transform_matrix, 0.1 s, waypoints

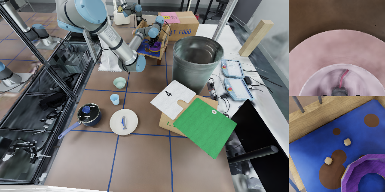R 425 103 175, -18 19 -97, 72 69 0, 33. L 262 608 37, 4 3 -100, -62 -78 -5, 46. Camera 413 -1126 991, -3 57 -82, 100 5 0
right matrix: -0.668 0.722 -0.181 0.425 0.697 0.692 0.188 0.103 0.261 -0.001 -0.965 0.175; gripper: 0.033
left matrix: 0.781 -0.623 0.038 0.262 -0.624 -0.781 0.034 0.608 0.008 -0.050 -0.999 0.037; gripper: 0.046

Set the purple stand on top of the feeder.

right matrix: -0.667 0.724 -0.176 0.418 0.699 0.690 0.186 0.107 0.256 0.001 -0.967 0.144; gripper: 0.000
left matrix: 0.781 -0.623 0.041 0.261 -0.624 -0.781 0.034 0.609 0.011 -0.052 -0.999 0.037
